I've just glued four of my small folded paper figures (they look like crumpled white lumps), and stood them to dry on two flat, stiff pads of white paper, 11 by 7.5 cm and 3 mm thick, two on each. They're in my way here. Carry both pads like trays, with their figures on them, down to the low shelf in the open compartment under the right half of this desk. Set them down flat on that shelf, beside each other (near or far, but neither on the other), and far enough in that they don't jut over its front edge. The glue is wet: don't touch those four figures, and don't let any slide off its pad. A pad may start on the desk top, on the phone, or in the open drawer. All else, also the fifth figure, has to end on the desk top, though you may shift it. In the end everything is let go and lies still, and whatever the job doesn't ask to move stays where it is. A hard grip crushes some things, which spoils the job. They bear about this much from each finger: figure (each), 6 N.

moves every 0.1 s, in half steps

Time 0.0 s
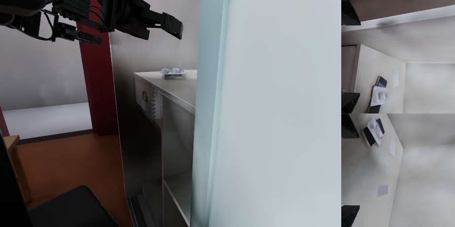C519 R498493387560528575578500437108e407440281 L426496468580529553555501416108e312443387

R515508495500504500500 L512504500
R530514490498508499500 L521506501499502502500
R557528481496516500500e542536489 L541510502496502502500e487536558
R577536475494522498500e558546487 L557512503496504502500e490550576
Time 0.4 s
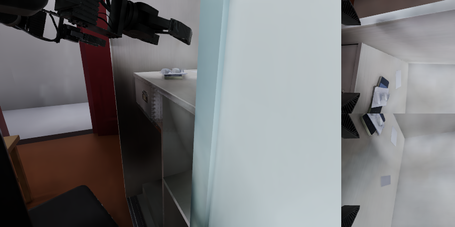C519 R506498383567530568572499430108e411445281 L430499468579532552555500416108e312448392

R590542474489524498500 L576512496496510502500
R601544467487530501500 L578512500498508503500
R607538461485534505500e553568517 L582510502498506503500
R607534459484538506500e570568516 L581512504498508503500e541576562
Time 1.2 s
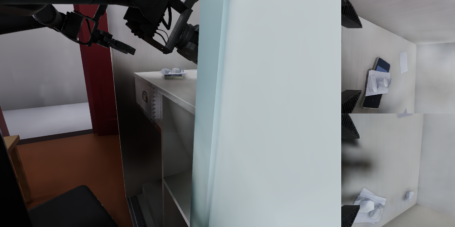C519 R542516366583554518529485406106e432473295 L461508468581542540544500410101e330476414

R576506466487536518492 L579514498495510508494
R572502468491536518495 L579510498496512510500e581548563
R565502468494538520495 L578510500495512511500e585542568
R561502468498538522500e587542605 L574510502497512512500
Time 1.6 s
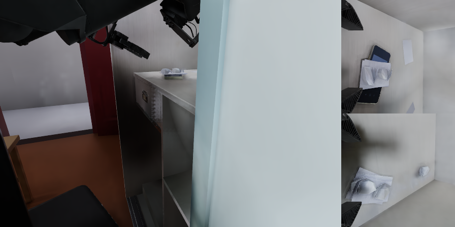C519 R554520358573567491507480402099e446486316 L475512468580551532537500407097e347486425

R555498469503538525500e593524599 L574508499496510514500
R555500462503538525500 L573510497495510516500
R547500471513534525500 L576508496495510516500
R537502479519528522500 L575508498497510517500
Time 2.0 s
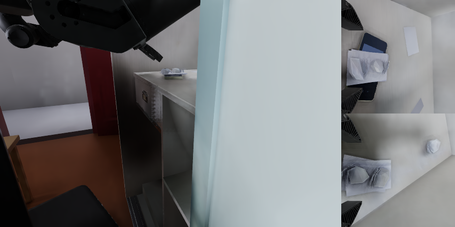C519 R562521350555580478487483402098e462489335 L489515467575562524531500405097e367490433

R528500482521520516500e552490519 L566504497496508514500e592494553
R519502488521514511500e536490518 L556504498497508512500e577488551
R512504481517508506500 L537506505498506511500
R508502495519506503500 L531504500497504508500
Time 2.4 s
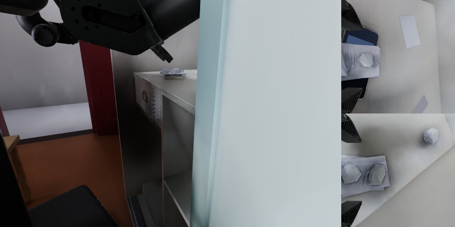C519 R565521348548587486479496402098e469487340 L499517466570569519526500404097e381488441

R503504495511504502500 L521502497498502506500
R501504498506502502500e499500452 L514500497e516490527
Re498500454 L507500497e503492525
R498506489 L500502507
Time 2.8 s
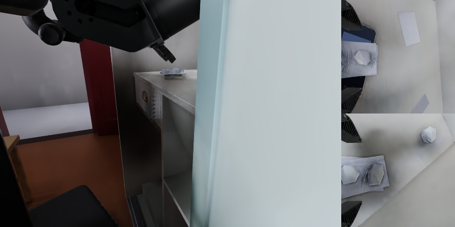C519 R566522348547587490478500402098e469487335 L501517466569570518526500403097e385487444

R497502498
hold
Re499500490
Re501500484
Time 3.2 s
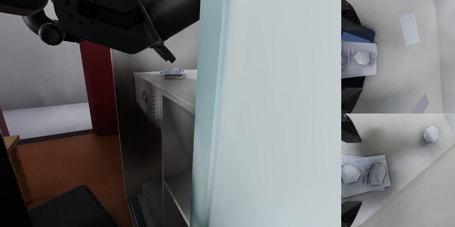C519 R566522348547588489478500402098e469487337 L501517466569570518526500403097e385487444

Re499500483
Re499500483
Re499500483
Re499500483
Re499500483
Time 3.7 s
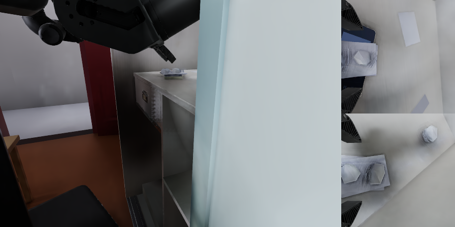C519 R566522348547588489478500402098e469487336 L501517466569570518526500403097e385487444

Re499500483
Re499500483
R504506500 L503506499
R508510498500498500500 L506510502
R510512499e503496454 L506512502
R509514496e503494443 L505512503e498490529
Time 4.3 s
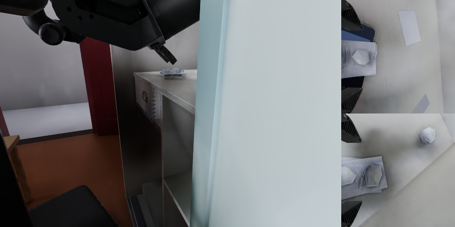C519 R568523348548587490478501402098e470487333 L502519466569570518525500403097e385486445

R504518493 L506512502499502502500e496488536
R504518498499496502500 L505514508
R507514497e505492458 L510510504
R505510496e504490453 L504508500
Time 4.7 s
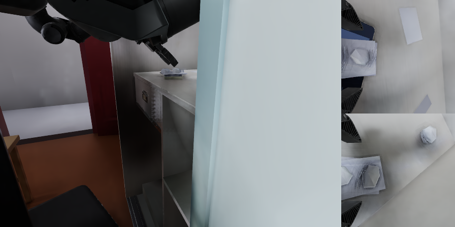C519 R570525347548587491480501402098e471486326 L504521466568571517525500403097e384485449

R500516493 L502510501e495492523
R498520499 L502512501e492490528
R499520497 L500516504
R501518498e499494476 L502514501
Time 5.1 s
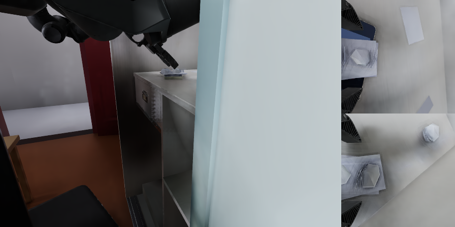C519 R570528347548587491480501402098e471485323 L504523466569571517525500403097e383484453

R501518498e501494472 L502516501
R499518497 L501514503
R497516498 L500512500e498494515
R497514498 L500512500e497492517
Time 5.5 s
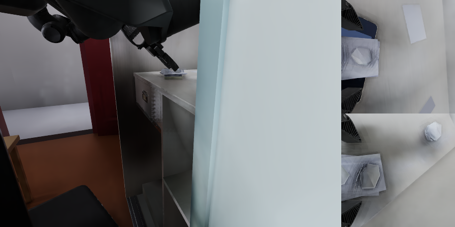C519 R570530347548587491480501402098e471484320 L504526466569571517525499403097e382483454

R499516497 L501512503
R498516499 L500512500
R497514498e497496482 L500512500
R497514498e497494479 L499512502
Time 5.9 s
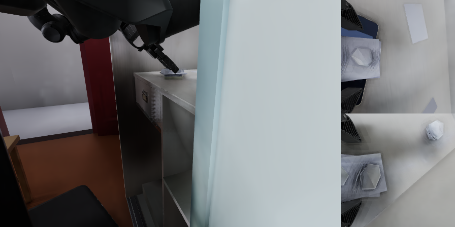C519 R571532347548587491480501402098e471484318 L505528466569571517525500403097e382483455

R498516496 L497514501
R497518498 L498514499
R497516498 L497514498
R497516498 L498514499e498496511
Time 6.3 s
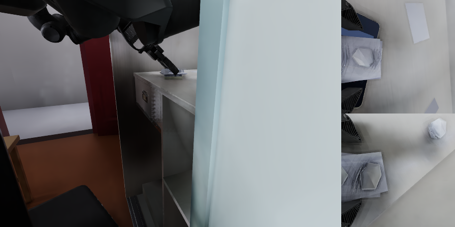C519 R571534347548587491480501402098e471483317 L505530467569570517525500403097e382483455

R500500500 L500500500
R500500500500500500500 L500500500500500500500
hold
hold
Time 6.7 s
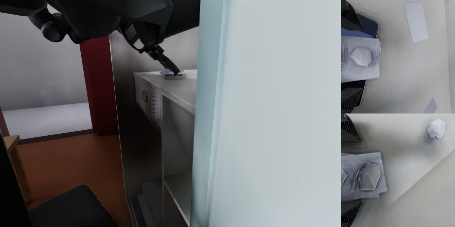C519 R571534347548587491480501402098e471483317 L505529467569570517525499403097e381482456

hold
L498506499
L498508499
L498512499
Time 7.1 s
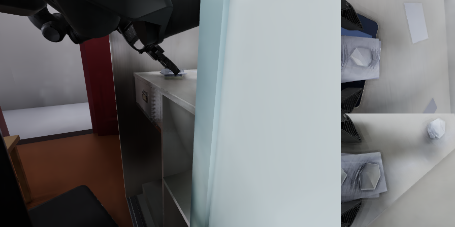C519 R571534347548587491480501402098e471483317 L506529467570569518525499403097e381482456

L497514498
L500500500500500500500
L500500500
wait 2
R497498501500500500492 L497500501500500500492
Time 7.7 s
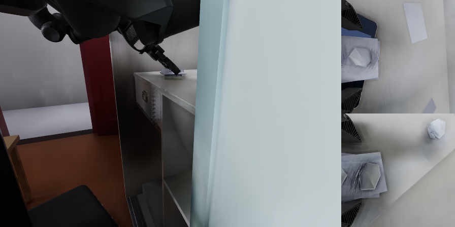C519 R571534347548587491480501402098e471483317 L506529467570569518525500403097e381482456

R497496501500500500492 L496498500500500500492
R497494501500500500485 L494498498500500500486
R496496502502500501488 L493498496500500500489
R496496502502500501482 L493498496499500502484
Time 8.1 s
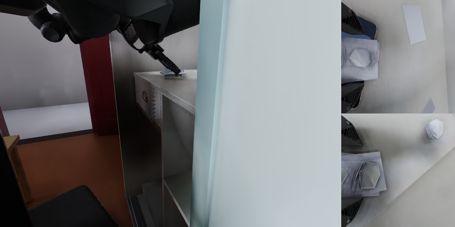C519 R571532347549587490480500402086e471483317 L505528467570569519525500403084e381482456

R495500504500500500486 L493500496499500502488
R495502504500500500477 L496502495500500500479
R495504504502498501482e502496489 L497504493497502501483
R493502503501498503487e503494488 L497500493497502501486e498496511
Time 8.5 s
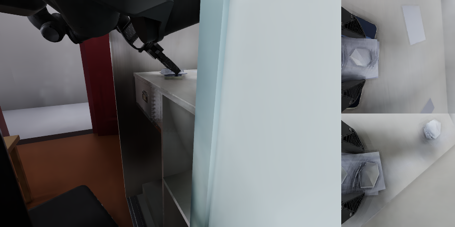C519 R571531347549586490480501402075e471483316 L505528467570569518525499403075e380482456

R493498503501498503487 L498496496499500502486
R484486506501500503487 L497486498502500501486
R475476510 L493476496
R468466513 L494462498
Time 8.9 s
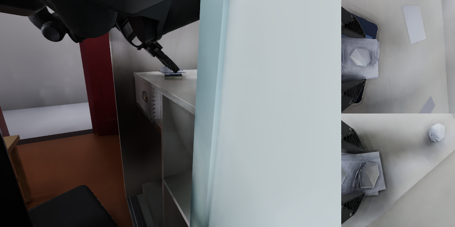C519 R566529348547588490480500402075e470483316 L504525466569570518525500403075e380482457

R461462513e478502486 L491458499
R477476509e487498483 L497472501
R494492501 L502488501
L501496498
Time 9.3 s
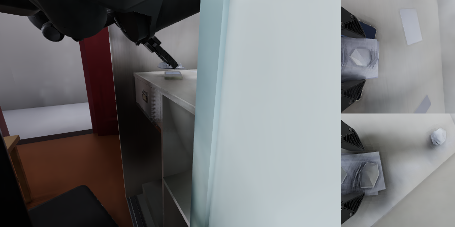C519 R562526350547588491480500402075e467483314 L503521466570570518525500403075e380482458

R503496499 L503496499
R503496499 L503496499
R503496499 L503496499
R503496499 L502496501
R503496499 L502496501
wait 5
R483500501500496500490 L502498494
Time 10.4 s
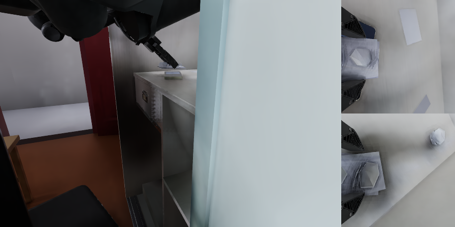C519 R562525350548587491480501402075e466483313 L503521466570569518525500403075e380482457

R464500501500492500490 L501498487
R429504496500486500490 L503498473
R404506494500480500490e429478425 L504502464
R384504485499478502490e416462404 L505500456
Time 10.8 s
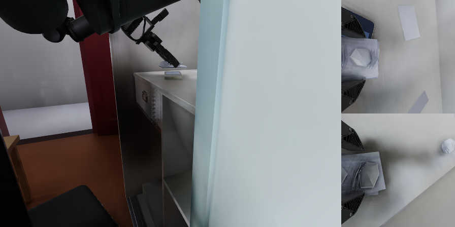C519 R548524350550587498491503400075e456481304 L504520462570569519526500403075e382483455

R373502476494476501490 L504500453
R369500471496476502490 L506500449
R367500468498476503490e392422417 L506500449
R371502461496478502490e390400416 L507500452499498502490e510504488
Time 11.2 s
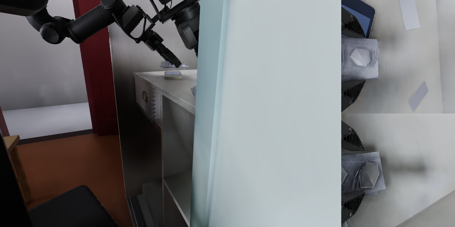C519 R524522347550586507509502400075e435469289 L505519453570569519526500403075e384485450

R370506455493478503490 L507502452e511502490
R378516458495482504490 L508504453500496500490
R386524459497486505490e405362456 L507506452
R398546466498488506490e440370460 L503512450499494502490
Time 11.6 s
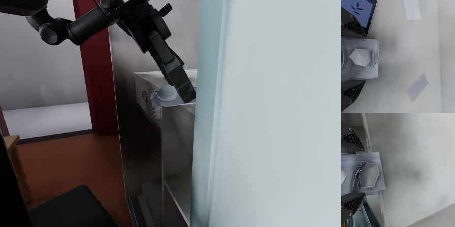C519 R506524341550586511520501402075e415449280 L507518445570569520529499404075e386486446

R402570468496488507490 L503512454499490502490
R423600480498494506490 L503516450499490502490e509504482
R443622490500498507490e519508493 L502518452499490502490e509500489
R468630501e548546492 L502520456501488503490
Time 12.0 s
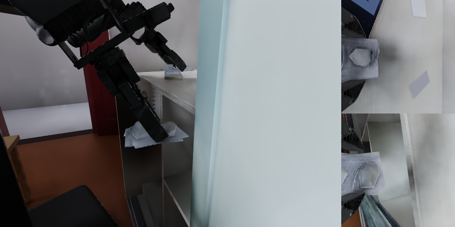C519 R492544336548587513525500403075e412442278 L508520436567569527538499408075e388487440

R485630509 L501518453500486500490
R502628515501500503490 L499522450499486502490e510504473
R510626518e545586531 L498524454498486503490e513500482
R519624522e555582533 L503518462501488503490
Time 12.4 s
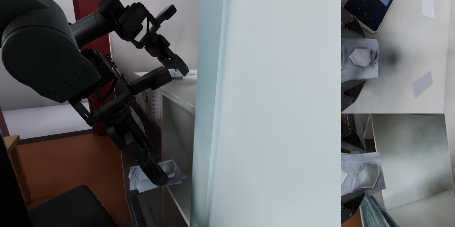C519 R493570338547587513525501403075e420457283 L509523428564569534549499413075e391488433

R522624521 L501516465502488501490
R528622523500494500490 L499518468500490500490
R532620525500492500490 L497518472499494502490e509498496
R550608529500488500490e577568554 L497514479501494503490e515494510
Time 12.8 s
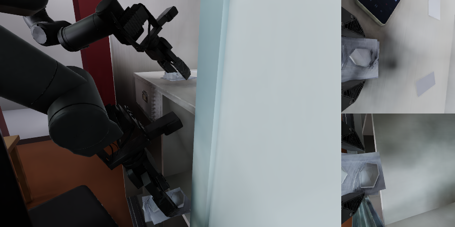C519 R499594342547587515530501405075e431472293 L509526422561569539555498417075e393488429

R567596536500486500490e591562558 L501510484502494501490
R594576538498486499490 L501510484502494501490
R601564543500490500490 L499510483502494501490
R607554544501494498490 L501508487502494501490
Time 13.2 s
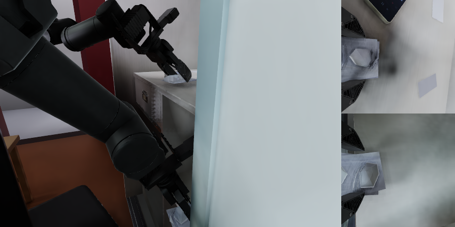C519 R517610349545587519538501407075e449483307 L509527419558569542560499420075e396487431

R606548541 L501508487
R584536536 L501506491502498501490
R563524531 L498506492502496501490
R537518521 L502504494
